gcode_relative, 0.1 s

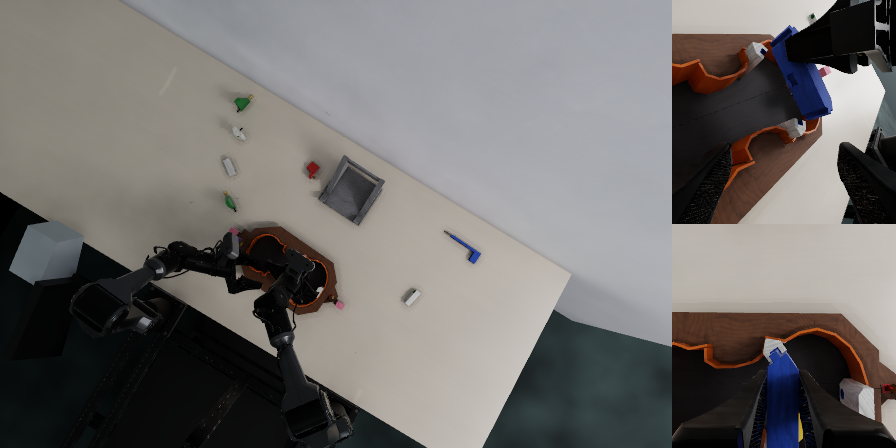R 319 -4 106, 39 -3 -92, -7 -100 0, 21. L 247 99 102, 23 -83 -50, -51 -54 67, 79. Camera 399 -84 1314, 7 5 -100, 50 -86 -1

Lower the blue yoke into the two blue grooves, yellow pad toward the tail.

T1 G91 G1 X-0.3 Y0.0 Z-0.3 A0.0 B0.0 C0.0 S0.0
T2 G91 G1 X0.0 Y0.0 Z0.0 A0.0 B0.0 C0.0 S80.4
